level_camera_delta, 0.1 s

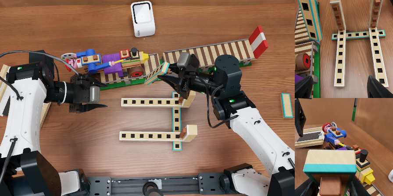R 52 659 296, -91 19 35, 36 -2 93, 31. L -125 688 233, 83 55 10, 2 16 -99, 57. Camera 910, 1 95 31, 100 -1 0

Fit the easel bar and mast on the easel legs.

R481494464503483507469 L531475501495509489501
